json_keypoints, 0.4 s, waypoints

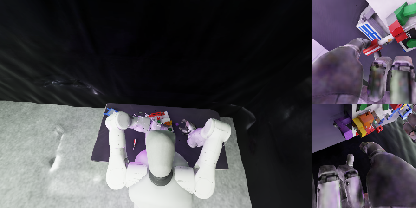R 461 -169 150, 37 60 -71, -86 51 -2, 26, tips -39 -77 198, -35 -109 197, -18 -75 99, 1 -78 91, 19 -87 80. L 360 -26 97, 3 0 -100, 32 -95 1, 16, tips -40 84 194, -40 109 195, -17 75 101, 3 76 93, 21 82 84. Camera -86 36 1324, 53 2 -85, 8 -100 2
{"right": {"points": [415.8, -240.2, 235.6, 480.4, -180.3, 151.0, 441.0, -156.7, 150.0], "thumb": [-38.9, -77.4, 198.5], "index": [-35.1, -109.2, 196.7], "middle": [-17.6, -74.7, 98.9], "ring": [1.1, -78.3, 90.5], "little": [19.3, -86.8, 80.1]}, "left": {"points": [356.1, -25.5, 216.6, 366.0, -42.6, 96.9, 354.4, -8.8, 96.5], "thumb": [-40.1, 83.8, 194.0], "index": [-40.0, 108.7, 195.2], "middle": [-16.6, 74.8, 100.8], "ring": [2.8, 75.5, 92.7], "little": [20.6, 82.5, 84.1]}}

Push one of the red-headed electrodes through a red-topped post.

{"right": {"points": [415.7, -240.2, 235.5, 480.7, -180.6, 150.8, 440.4, -156.4, 149.9], "thumb": [-38.9, -77.5, 198.5], "index": [-34.8, -108.3, 196.3]}, "left": {"points": [362.4, -23.5, 216.4, 371.5, -39.0, 96.7, 361.1, -8.8, 96.2], "thumb": [-40.2, 83.7, 194.1]}}
